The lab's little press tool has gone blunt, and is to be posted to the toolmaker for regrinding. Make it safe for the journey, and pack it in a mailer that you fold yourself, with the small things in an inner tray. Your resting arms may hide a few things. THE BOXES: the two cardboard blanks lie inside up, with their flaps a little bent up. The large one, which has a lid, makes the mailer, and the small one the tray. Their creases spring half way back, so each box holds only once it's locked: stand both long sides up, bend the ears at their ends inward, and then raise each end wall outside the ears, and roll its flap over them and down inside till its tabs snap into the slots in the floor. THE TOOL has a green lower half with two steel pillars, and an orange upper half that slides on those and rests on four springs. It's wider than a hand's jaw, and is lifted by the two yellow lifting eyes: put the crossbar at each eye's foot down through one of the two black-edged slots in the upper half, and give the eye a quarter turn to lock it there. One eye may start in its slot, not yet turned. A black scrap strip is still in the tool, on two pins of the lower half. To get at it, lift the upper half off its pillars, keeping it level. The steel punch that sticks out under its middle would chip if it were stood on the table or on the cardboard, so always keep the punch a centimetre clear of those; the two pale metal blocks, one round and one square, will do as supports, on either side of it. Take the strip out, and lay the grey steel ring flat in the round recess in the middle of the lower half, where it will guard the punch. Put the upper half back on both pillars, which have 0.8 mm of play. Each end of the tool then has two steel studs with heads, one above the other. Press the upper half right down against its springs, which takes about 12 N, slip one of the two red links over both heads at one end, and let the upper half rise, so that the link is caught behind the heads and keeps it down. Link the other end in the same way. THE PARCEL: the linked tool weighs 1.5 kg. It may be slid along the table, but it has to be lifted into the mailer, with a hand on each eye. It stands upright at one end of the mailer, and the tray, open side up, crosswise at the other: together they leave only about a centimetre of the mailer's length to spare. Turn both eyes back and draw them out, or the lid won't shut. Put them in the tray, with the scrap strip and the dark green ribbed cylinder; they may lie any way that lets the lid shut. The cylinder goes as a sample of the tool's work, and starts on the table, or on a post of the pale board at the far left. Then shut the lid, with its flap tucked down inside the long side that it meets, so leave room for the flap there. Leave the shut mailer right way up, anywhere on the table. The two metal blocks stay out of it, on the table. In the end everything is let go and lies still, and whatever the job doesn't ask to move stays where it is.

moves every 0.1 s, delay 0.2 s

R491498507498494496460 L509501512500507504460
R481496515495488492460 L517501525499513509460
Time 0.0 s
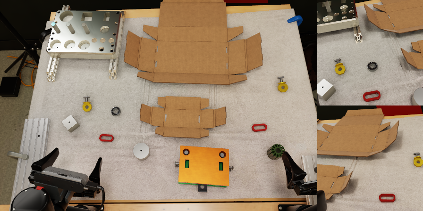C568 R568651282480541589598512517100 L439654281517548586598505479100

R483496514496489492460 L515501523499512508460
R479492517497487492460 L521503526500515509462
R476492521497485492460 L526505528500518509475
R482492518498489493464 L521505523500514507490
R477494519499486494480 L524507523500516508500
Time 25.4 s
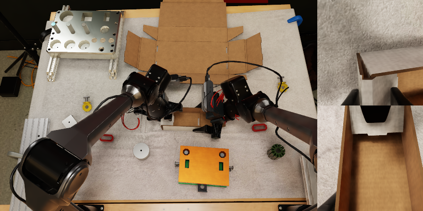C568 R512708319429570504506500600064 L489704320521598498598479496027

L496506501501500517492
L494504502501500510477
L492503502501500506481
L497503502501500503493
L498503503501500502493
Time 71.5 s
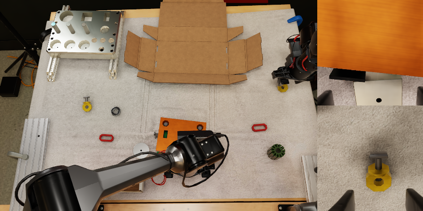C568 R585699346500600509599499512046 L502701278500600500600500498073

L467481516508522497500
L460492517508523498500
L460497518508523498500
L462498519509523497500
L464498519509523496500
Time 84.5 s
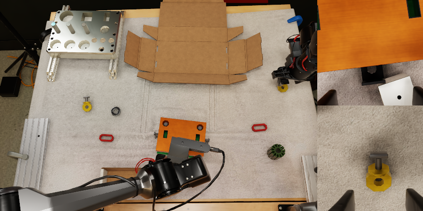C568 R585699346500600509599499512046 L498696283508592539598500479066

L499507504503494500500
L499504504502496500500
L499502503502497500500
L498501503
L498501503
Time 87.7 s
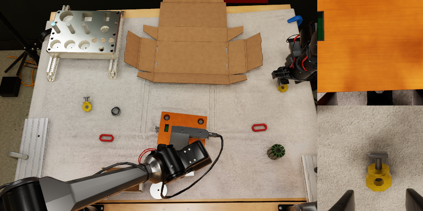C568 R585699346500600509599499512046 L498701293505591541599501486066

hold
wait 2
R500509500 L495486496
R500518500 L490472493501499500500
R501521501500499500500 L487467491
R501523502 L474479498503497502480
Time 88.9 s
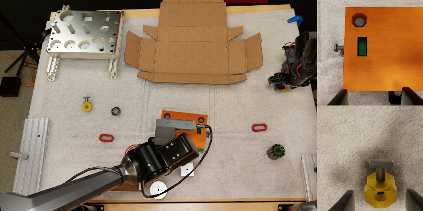C568 R585709346499600508599500512046 L488688298506586551600498491047

R500502502 L457506513504497502500
R501501502 L465507508502498502500
R501501502 L466507508502498502500
L464507510503499502500
L459508512503498502500
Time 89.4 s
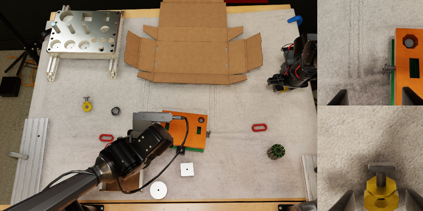C568 R585710346500600509599499512046 L476687304504582557600499495047

L468509507501499502500
L470512506501500501500
L468514508502500501500
L463516511503499501500
L472514506
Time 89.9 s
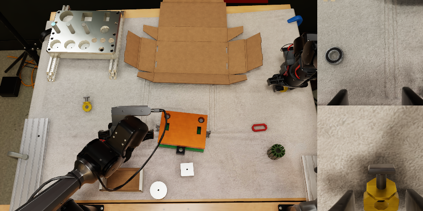C568 R585710346500600509599499513046 L460687312499576565600501501047

R500500500500500500462 L474515506501500500500
R500500500500500500462 L472517508502500499500
R500500500500500500477 L466521511503500499500
R500500500500500500479 L475519506
R500500500500500500479 L476520507501501499500
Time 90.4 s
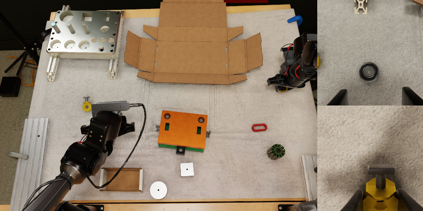C568 R585710346500600509599499513029 L447689318495571570600502505047

R500500500500500500479 L474522508501500499500
L470523509502500499500
L477521506501501499500
L482520504500502498500
L486519503500502498500
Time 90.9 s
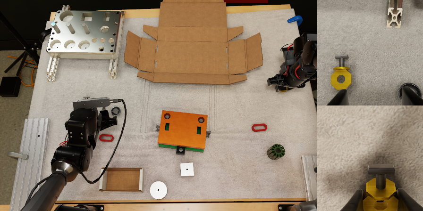C568 R585710346500600509599499513029 L434692325491565576599502510047

L488519501499502498500
L491518499499501498500
L494517498498502497500
L496517497497502497500
L498517496497503497500
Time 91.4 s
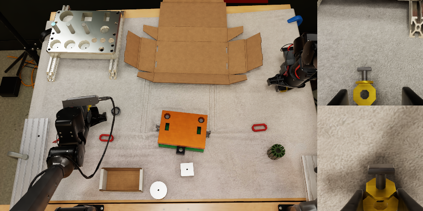C568 R585710346500600509599499513029 L425694330489560579599502512047

L499516496497502498500
L500515496497502497500
L500515496497502497500
L502514495497503497500
L505513494497503497500
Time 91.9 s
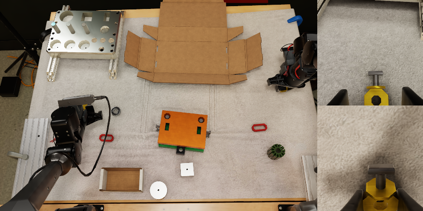C568 R585710346500600509599499513029 L422696331488559580599502513047

L506512494496503497500
L507513493496503497500
L507513492496503497500
L508513493496503497500
L506511493496503498500
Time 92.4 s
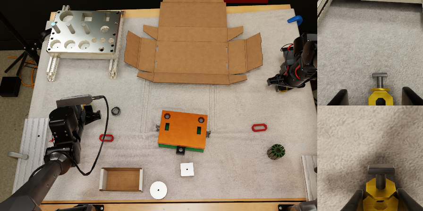C568 R585710346500600509599499513029 L421696331488559580599502513047

L504508494497501499500
L502505496
L501503497
L500502499
hold
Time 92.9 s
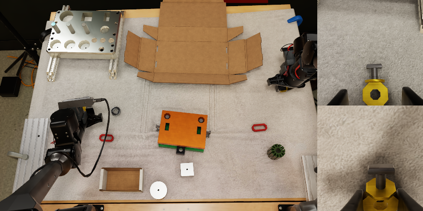C568 R585710346500600509599499513029 L422699330491561579599500511047

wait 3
R500494500
R500488500
R500488500500492500490
R500489500500484500490
R500491501501478500490
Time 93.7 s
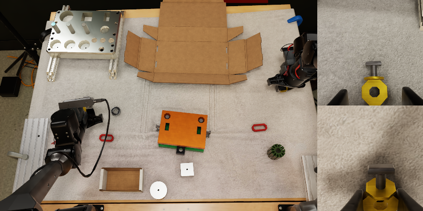C568 R585710346499600508599499514029 L422699329491562578599500511047

R500493501501475500490
R501493501501475500490
R501494500500475500490
R501495500500475500490
R501496499500475500490
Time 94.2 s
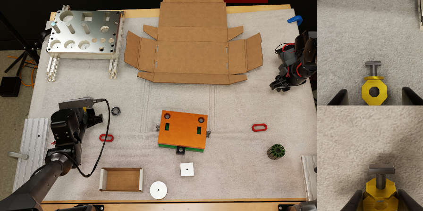C568 R585708347497600508589499546029 L422699329491562578599500511047

R501498499499475500490
R501498499499475500490
R501498499499475500490
R501498498499476500490
R501497498499476500490
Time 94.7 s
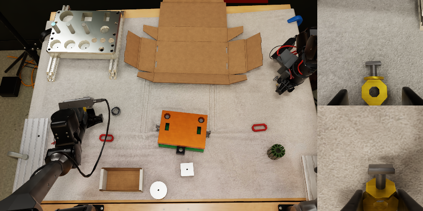C568 R585708347494600507569499572029 L422699329491562578599500511047

R501497498499475500490
R501497499500475500490
R501498499500475500490
R500501499499483500490
R500504498499492501490
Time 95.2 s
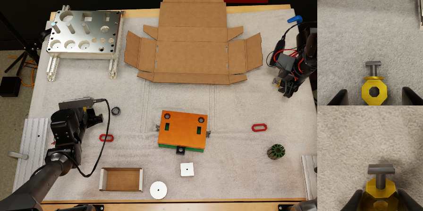C568 R586708347493600505537498593029 L422699329491562578599500511047

R500503498
R500504498
R500506499
R501505499
R501504498
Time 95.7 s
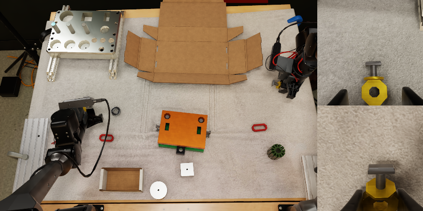C568 R585709347492600504530499595029 L422699329491562578599500511047

R500502497
R500501497
R500501498
R500501498
hold
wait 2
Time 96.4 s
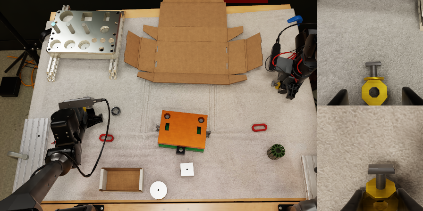C568 R585710347491600503530500595029 L422699330491562578599500511047

hold
hold
R500500499500500500517 L499508506
R500500499500500500517 L498516513500501500500
R500500500500500500514 L498521517
L498520517
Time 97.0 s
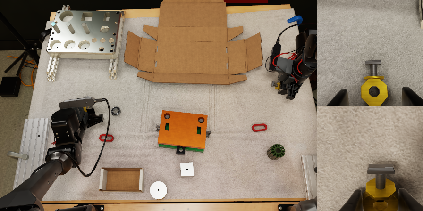C568 R585710346491600503530500595044 L422702331492563577599500511047

L497513513
R500493500 L498505507
R500489500 L498499504
R500486500 L499497502
R500483501 L499498502
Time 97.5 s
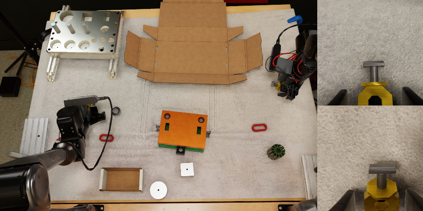C568 R585710346491600503530500595045 L422708335492563577599500511047

R501483502 L499498501
R501483502 L499498501
R500484502 L499498501
R500484502
R500487502
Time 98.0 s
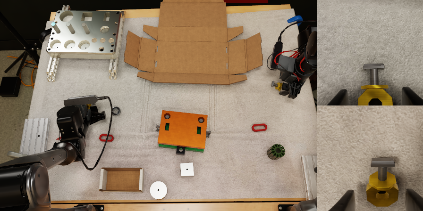C568 R586707346491600503531500595045 L422708335491562578599500511047

R500490502
R500492502
R500493502
R500494502
R500496501 L500500500500500499462
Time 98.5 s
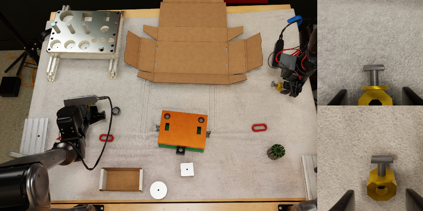C568 R586704346491600503531500595045 L422708335491562578599500511047

L500500500500500499462
L500500500500500500476
L500500500500500500480
L500500500500500500480
L499500500500500500480
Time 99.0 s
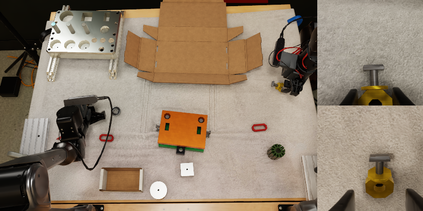C568 R586703346491600503531500595045 L422708335492562578599500510029

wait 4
R500500500499507501500 L505486498499500496490
R500499500499515502500 L510472496498499493490
R500499500499515502500 L510474497498499493490
R501500500499518503500 L514482495495498488490
R501500499498521504500 L519489493492497483490
R501500499498525504500 L524491491490496479490
R501500499498526504500 L527492491490496478490
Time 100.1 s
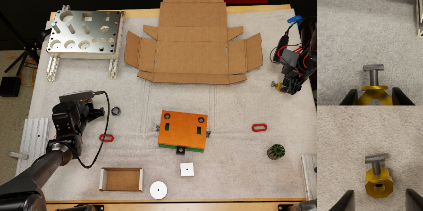C568 R585702346490599504545501589045 L424700334496565576599491512029

R501500499497526504500 L528493490489495478490
R501501498497526505500 L528493490489495478490
R501501498497527505500 L527492490488494478490
R501501498496527505500 L527492490488494478490
R500502497496527505500 L527492490487494479490
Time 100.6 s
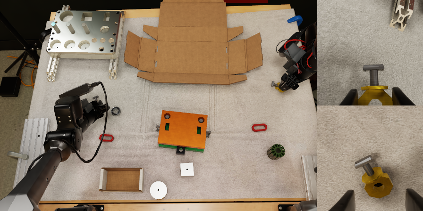C568 R586701347486599505572506569045 L434698331512574567591465522029

R501502497496526505500 L528492489487494480490
R501502497496526505500 L528492489486494480490
R501502498496526505500 L528491489485494481490
R501502497495526505500 L527491489485494481490
R501502497495526505500 L527491489484494482490
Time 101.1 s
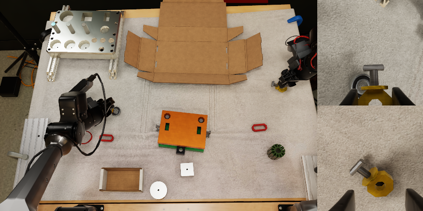C568 R586701347482598506592514536045 L446695327529579554574445540029

R501502497495526505500 L527492488483494482490
R500502497495526505500 L527493488483494483490
R500502497495526505500 L527494488482494483490
R501502498495526505500 L527496488480494484490
R501502498495526506500 L527495488480494485490
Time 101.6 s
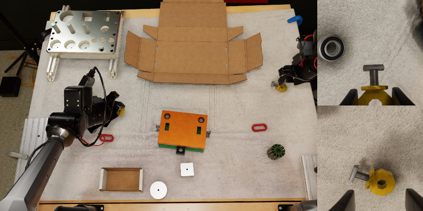C568 R586700347479597507598521501045 L456692323545580541555439558029

R501503498494526506500 L527495487479494485490
R501503498494526506500 L527495487479494486490
R501502498494526505500 L527495486478494486490
R501503498494526505500 L527495486478494487490
R501502498494526505500 L527494486478494487490
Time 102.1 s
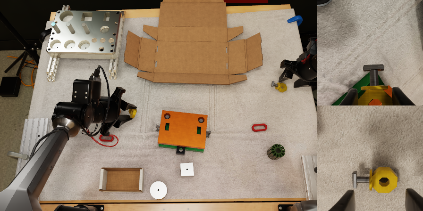C568 R586700347475596508590526466045 L466689320558577525537447577029

R501502498494526506500 L526494487477495488490
R502502499494525506500 L526494487477495489490
R502502499493525506500 L526494487476495490490
R502503499493525505500 L526494486476495490490
R501503499493525505500 L526493486475496490490
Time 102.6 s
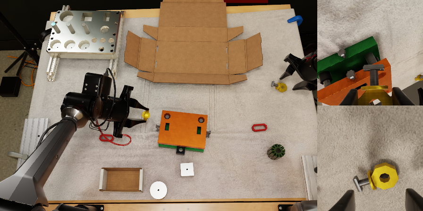C568 R586699346471595509571528436045 L476686316569572510522466591029

R501503498493524505500 L524494487477496491490
R501503498495518504500 L518495489482498494490
R501503498496514503500 L515500491486498496490
R501503499496511503500 L513503492488499497490
R501503499497510502500 L512506492490499498490
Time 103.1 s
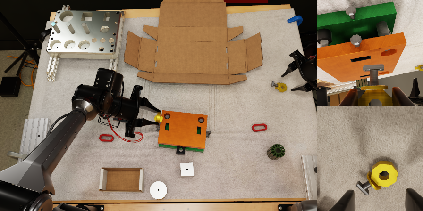C568 R586699347469594510550525417045 L484684313576565497515487598029

R501503499497510502500 L511505494491499498490
R501503498497509502500 L510504495493499498490
R501503498497508502500 L509504495493500498490
R502503498496513503500 L507503495495500499490
R502503498494519504500 L505502496496500499490
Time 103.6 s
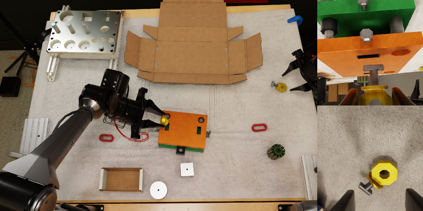C568 R586698347467594510539523411045 L488686311578562491513497599029

R502503498492523506500 L503501497
R501503498491525506500 L502501497
R501502498491525506500 L502501496
R501503498491525506500 L502501497
R501503497491524507500 L501501497
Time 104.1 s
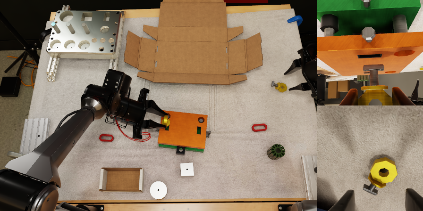C568 R586698347464593511511516402045 L489686311579561490513499599029

R501503497490524507500 L501501497
R502503497490524507500 L500501498
R501503497490525507500
R501503497492517505500
R500504497495510502500
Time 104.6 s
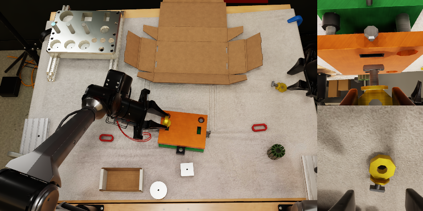C568 R587697347461591513482506402045 L490686310579561490513500599029

R500504497497504501500
R500504497
R500504497
R500504497
R500504497
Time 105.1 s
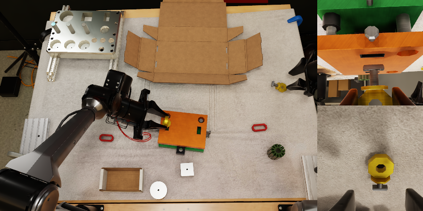C568 R587697347460591513471501404045 L490686310579561490513500599029

R500504497
R500503498
R501502499
hold
hold
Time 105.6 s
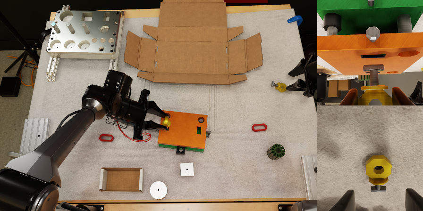C568 R587698347459591512470499405045 L490686310579561489513501599029

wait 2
L500501500
L500503500502500500490
L500503500
L501502501
L501502503
L501504503
L501505503
L501507502
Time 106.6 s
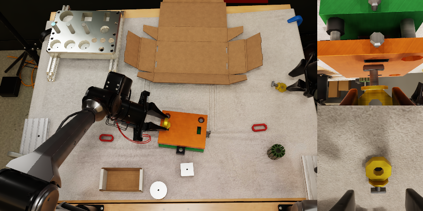C568 R587698347459591512470499405045 L489688310579561489513500599029

L501507503
L501507502
L500508501
L500509501
L500507501
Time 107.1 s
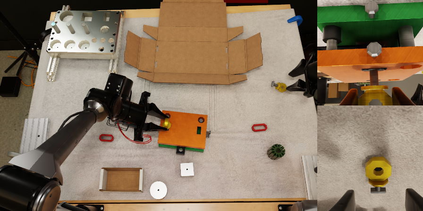C568 R587698347459591512470499405045 L490690310579561490513500599029

L500508501
L500509501
L500508501
L500505501
L500502501
